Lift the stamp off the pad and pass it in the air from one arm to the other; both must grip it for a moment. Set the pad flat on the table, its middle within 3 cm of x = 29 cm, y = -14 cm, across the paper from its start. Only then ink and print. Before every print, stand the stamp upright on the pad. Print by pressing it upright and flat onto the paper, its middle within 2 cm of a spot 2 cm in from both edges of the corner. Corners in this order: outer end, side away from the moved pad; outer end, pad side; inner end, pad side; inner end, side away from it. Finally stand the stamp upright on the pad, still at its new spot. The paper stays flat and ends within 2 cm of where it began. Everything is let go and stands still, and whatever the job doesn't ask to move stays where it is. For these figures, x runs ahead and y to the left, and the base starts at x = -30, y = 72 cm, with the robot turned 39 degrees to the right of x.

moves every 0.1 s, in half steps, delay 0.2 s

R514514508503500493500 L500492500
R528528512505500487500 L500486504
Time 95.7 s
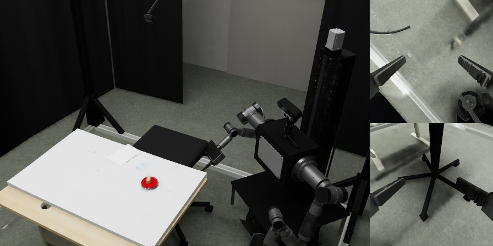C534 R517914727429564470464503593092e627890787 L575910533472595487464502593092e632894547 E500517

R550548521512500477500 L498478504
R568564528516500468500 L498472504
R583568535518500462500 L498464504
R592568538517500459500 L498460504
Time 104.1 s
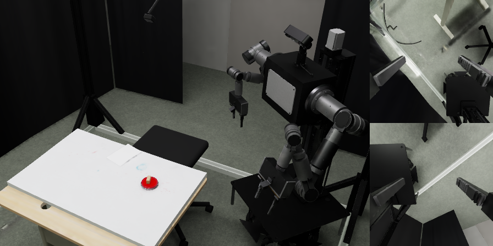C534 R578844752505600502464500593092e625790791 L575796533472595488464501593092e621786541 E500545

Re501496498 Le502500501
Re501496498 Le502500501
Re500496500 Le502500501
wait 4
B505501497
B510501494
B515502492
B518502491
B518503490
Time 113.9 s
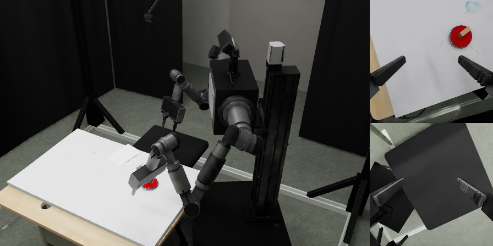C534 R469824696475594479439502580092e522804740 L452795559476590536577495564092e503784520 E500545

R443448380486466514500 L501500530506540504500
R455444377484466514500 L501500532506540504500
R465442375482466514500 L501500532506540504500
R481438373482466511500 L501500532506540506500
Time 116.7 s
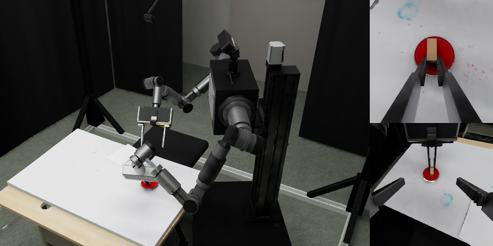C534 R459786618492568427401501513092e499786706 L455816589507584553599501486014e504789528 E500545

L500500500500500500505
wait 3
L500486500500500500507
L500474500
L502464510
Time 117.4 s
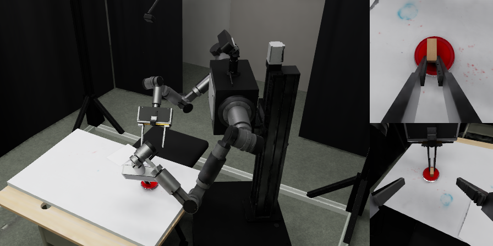C534 R459786618492568427401501513092e499786706 L455816589507584553599500486014e503788528 E500545

L505454520
L509442536
L513432550500498500500
L511442548
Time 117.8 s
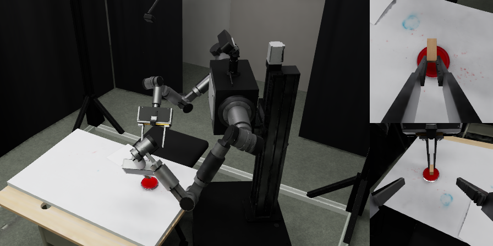C534 R459786618492568427401501513092e499786706 L456808592507585553599500487014e500786531 E500545

L509456540502498502500
L505476522
L502494506
hold
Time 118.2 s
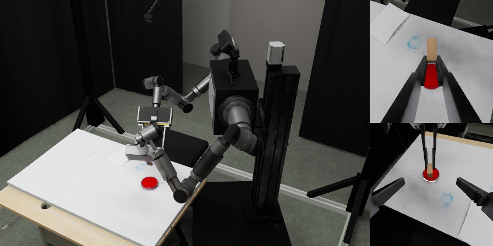C534 R459786618492568427401501513092e499786706 L458798601506584554599500488014e495783537 E500545

hold
R499516480500500500460
R495534462500500500460
R495540456500500500460
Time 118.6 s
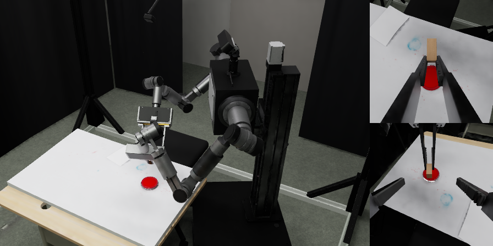C534 R459787617491568427401501513087e500786705 L459797602506584554599501488014e494783537 E500545

R495540456500500500467
R497528466500500500480
R499518478500500500492
R498508490500500500469
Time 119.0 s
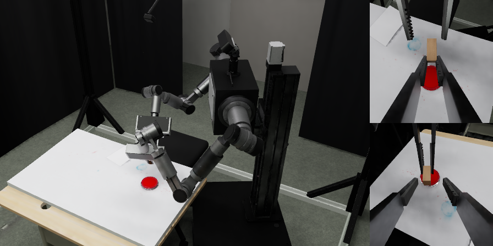C534 R458794608491568427401501513042e502787703 L459797602506584554599501488014e494783537 E500545

R500504498500500500471
R500500500500500500481
R500500500500500500493
R500500500500500500495
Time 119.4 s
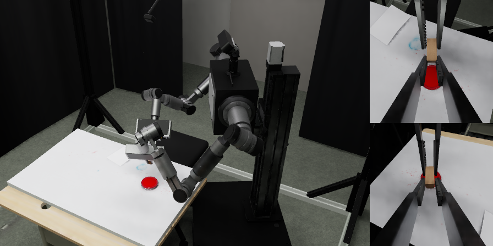C534 R458796606492568427401501512016e503787702 L458797601505584554599501490014e494783537 E500545

hold
hold
R500498500500500500506
hold
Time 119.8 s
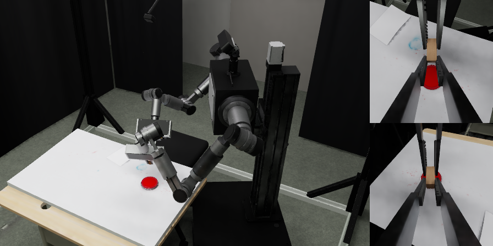C534 R458796606492568427401501512014e503787702 L458797601505584554599501490015e494783537 E500545

hold
hold
L500498500500500500520
L500498500500500500520
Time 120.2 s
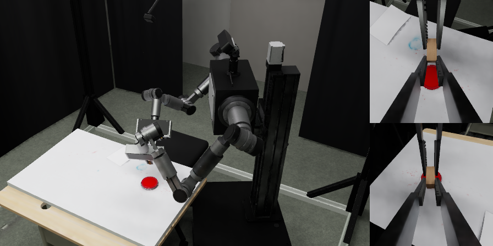C534 R458796606492568427401501512014e503787702 L458797601505584554599501489015e494783537 E500545

L500500500500500500513
hold
hold
hold
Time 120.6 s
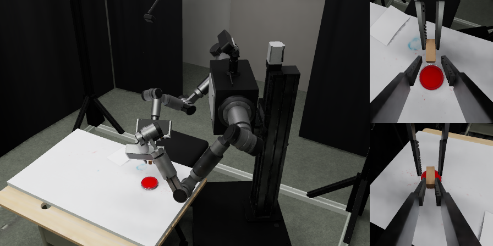C534 R458796606492568427401501512014e503787702 L458797602505584554599501489034e494783537 E500545

hold
R503500524500502500500 L498488488500500498540
R505502548500504500500 L497474478500498498540
R506512568500528500500 L495490472504494500540
R508520580500550500500 L495512468506492500534
R510528574502556500500 L497542460510486500521
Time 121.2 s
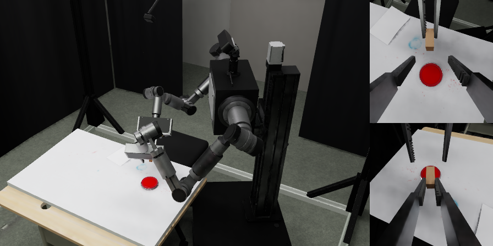C534 R459796613488568427402501518014e506790705 L458795599506584554599500489064e494782536 E500545

R508528564502558498500 L495562456514482500508
R509520548500548500500 L497560460512484498500
R505514536500536500500 L499548470510488498500
R504508518500518500500 L500526484504494498500
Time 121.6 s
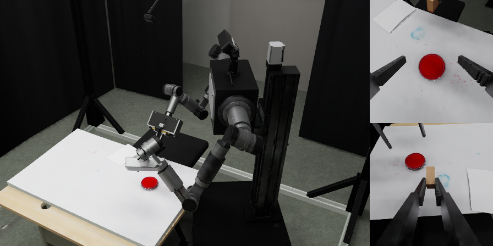C534 R460802629458568440419501559014e522800710 L457805590500579562600500500091e504790530 E500545

R502502504 L500506496
hold
hold
hold
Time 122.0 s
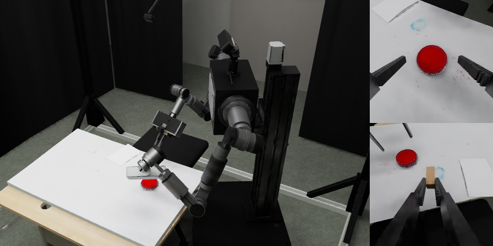C534 R461803631453569444424501565014e527802710 L457808588498577564600500503091e510793528 E500545

L500516514
L497534530
L499544526
L502548518
L502542508
L500532502
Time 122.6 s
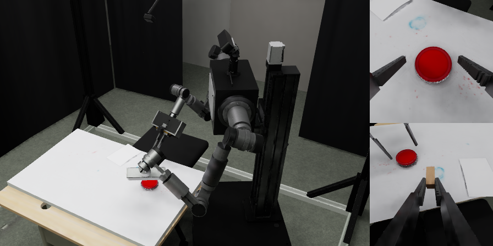C534 R461803631453569444424501565014e527802710 L456816593497577563600501503091e512795530 E500545

L500516500500500500460
L502504500500500500460
L500500500500500500460
L500500500500500500460
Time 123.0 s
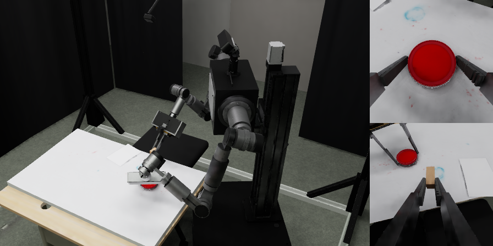C534 R460803631453569444424501565014e527802710 L456820593497577564600500503081e515797531 E500545

L500500500500500500460
L500500500500500500460
hold
hold
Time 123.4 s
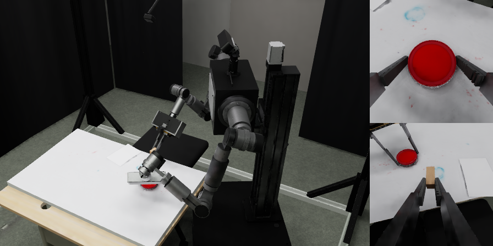C534 R460803631453569444424501565014e527802710 L456820593497577564600500504081e515797531 E500545

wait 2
L500488500
L500478500
L496462502
L494448504
L471452519500490500490
L451462535500480500490
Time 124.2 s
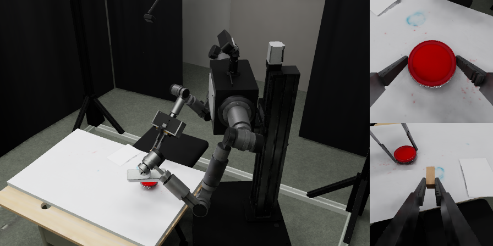C534 R460803631453569444424501565014e527802710 L456814593498577563600500504081e511795532 E500545

L422478558500470502490
L400492573500464502490
L392496579502460500490
L390496579502460500490
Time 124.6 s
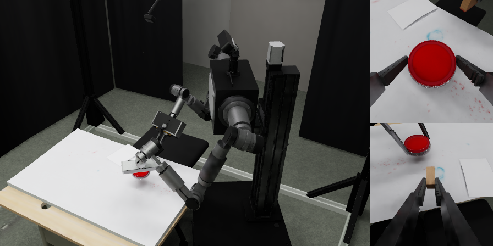C534 R461803631454569444424501565014e527802710 L443809602486578562598500521081e505792539 E500545

L392498579500460502490
L392496579500458502490
L392494581500460502490
L390494581500460502490
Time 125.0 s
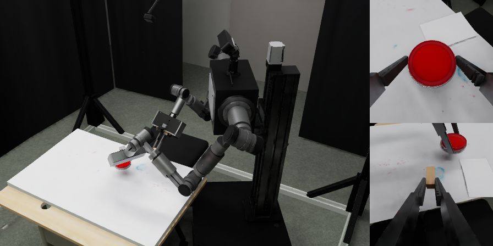C534 R461803631454569444424501565014e527802710 L417810620466577553584500554081e498787557 E500545

L390494581500460502490
L392492579500460502490
L412504566500468502490
L432516552500476502490
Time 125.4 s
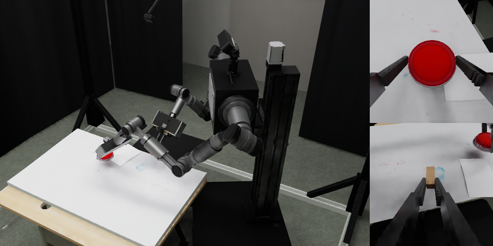C534 R461803631454569444424501565014e527802710 L396810634453577542566500575081e492777572 E500545

L461534529500486500490
L484540516
L496536506
L498522500
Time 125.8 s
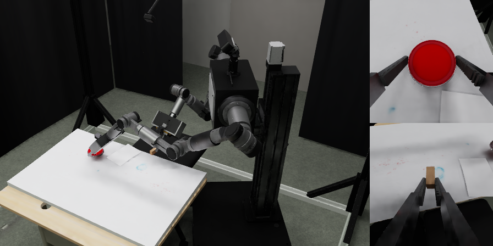C534 R460803631453569444424501565014e527802710 L384815644446577535555501583081e487765582 E500545

L500512500
L500510500
L500506500
hold
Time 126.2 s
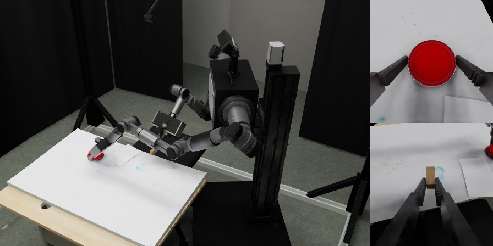C534 R460803631453569444424501565014e527802710 L384820644446577534555501584081e487765582 E500545

hold
hold
L500500500500498500514
L500498500500498500511
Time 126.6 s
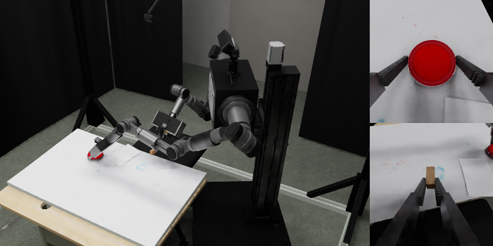C534 R460803631453569444424501565014e527802710 L383820644446577535555501584081e487765582 E500545

L500498500500500500509
hold
hold
hold
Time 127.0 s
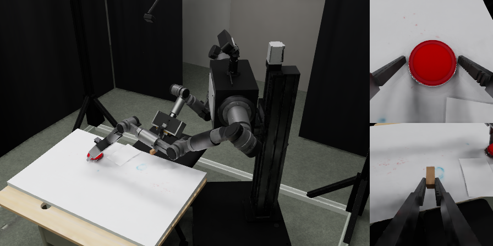C534 R460803631453569444424501565014e527802710 L383820644446577534554501584092e487765582 E500545

L500488500
L500476500
L500460500
L500448500
L502444498
L502444494
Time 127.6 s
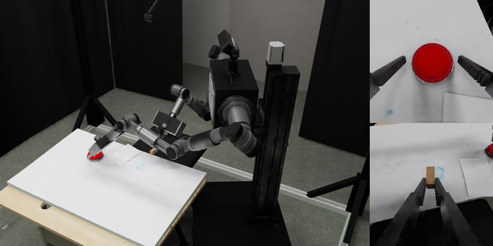C534 R460803631453569444424501565014e527802710 L384815643446577534554501584092e487764582 E500545

L517454472e495514474
L531462453498502498500e501534460
R476502505 L554484421496502496500
R454502511500498500500 L567490402498502496500
